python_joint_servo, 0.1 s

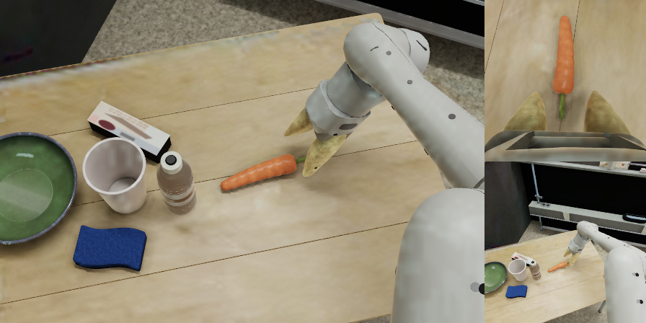R joints -2 67 40 47 -6 77 -94, 658 -29 47, -19 40 -90, 90 43 1, 72. Camera 155 23 1071, 42 4 -91, 9 -100 0
arm.servo_j([-0.031, 1.171, 0.691, 0.817, -0.113, 1.345, -1.645])
arm.gripper.move(0.072)

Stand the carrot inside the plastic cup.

arm.servo_j([-0.025, 1.190, 0.702, 0.844, -0.127, 1.308, -1.635])
arm.gripper.move(0.073)
